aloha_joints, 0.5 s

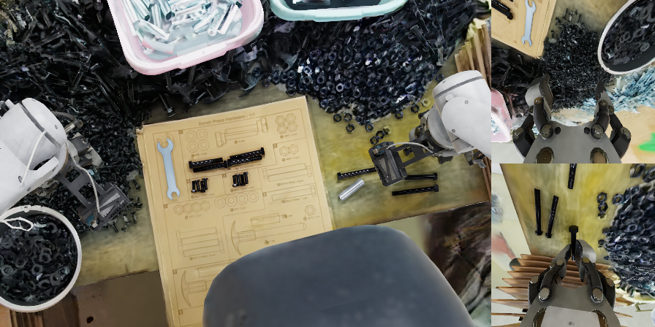R joints -24 -26 0 -99 -58 -50 48, 339 -325 54, 0 -1 -100, 98 18 0, 8. L joints -38 -59 67 -99 89 -35 17, 396 275 166, 0 0 -100, -50 86 0, 79. Camera 179 34 1242, 16 -3 -99, -21 -98 0
[-0.660, -1.027, 1.178, -1.722, 1.552, -0.604, 0.298, 0.66, -0.420, -0.446, -0.005, -1.735, -1.005, -0.872, 0.841, 0.07]

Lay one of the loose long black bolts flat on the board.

[-0.660, -1.027, 1.178, -1.722, 1.552, -0.604, 0.298, 0.66, -0.374, -0.577, -0.068, -1.812, -0.800, -0.684, 1.069, 0.00]
